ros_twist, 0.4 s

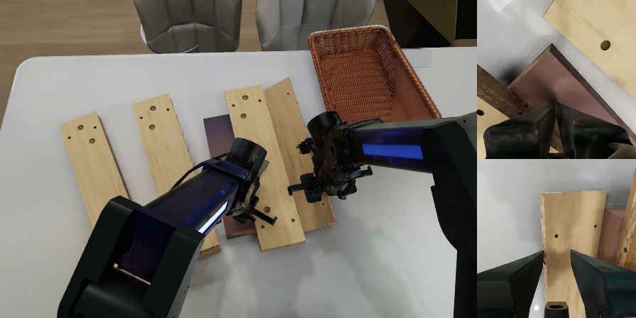R 357 -214 67, -2 -1 -100, 0 100 -1, 28. L 369 -28 68, 11 -11 -99, 68 73 0, 0. Camera 173 13 800, 38 -8 -92, -21 -98 0

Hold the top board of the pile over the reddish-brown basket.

right_twist: {linear: {x: 0.001, y: 0.013, z: 0.012}, angular: {x: -0.06, y: 0.00, z: -0.01}}
right_gripper: {position: 0.027}
left_twist: {linear: {x: 0.000, y: 0.000, z: 0.000}, angular: {x: 0.00, y: 0.00, z: 0.00}}
left_gripper: {position: 0.000}
